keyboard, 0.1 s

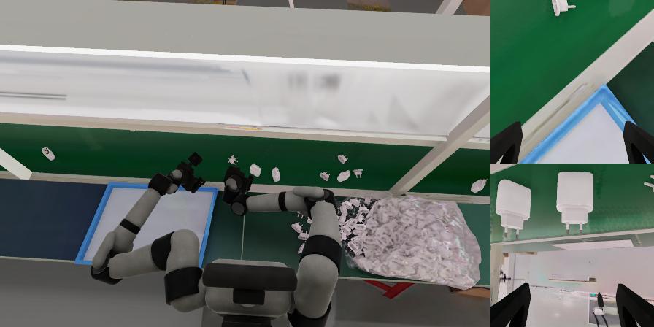R 1 1073 563, 41 60 69, -86 1 50, 62. L -199 1070 548, 44 79 43, 71 0 -71, 74. Camera 1221, 0 87 50, 100 0 0

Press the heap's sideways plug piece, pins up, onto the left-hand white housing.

R> f1 L> x1
